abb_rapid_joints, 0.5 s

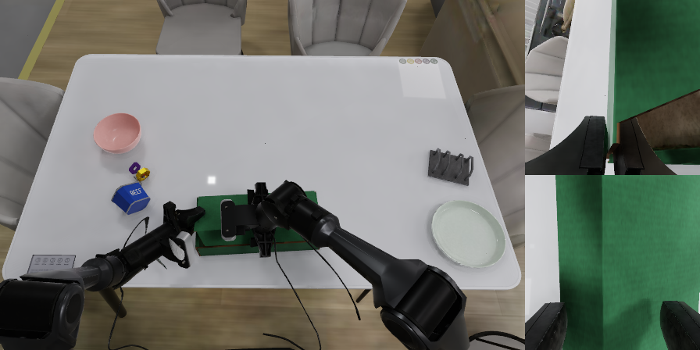R joints 44 103 -82 3 54 -53, 302 5 124, 19 26 -95, 98 6 21, 59. L joints -4 99 -25 49 -57 53, 337 134 100, 66 -67 -33, -46 -2 -89, 2. Camera -3 -5 896, 49 -1 -87, -1 -100 1
T_ROB_R: MoveAbsJ [44.3,102.7,-82.2,2.8,53.6,-52.7], vmax, fine, tool0;
T_ROB_R: g_MoveTo 59.1;
T_ROB_L: MoveAbsJ [-4.1,99.2,-25.0,48.6,-57.4,53.2], vmax, fine, tool0;
T_ROB_L: g_MoveTo 2.5;

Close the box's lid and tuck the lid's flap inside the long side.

T_ROB_R: MoveAbsJ [41.4,108.1,-87.7,5.5,56.3,-55.9], vmax, fine, tool0;
T_ROB_R: g_MoveTo 58.4;
T_ROB_L: g_MoveTo 0.0;
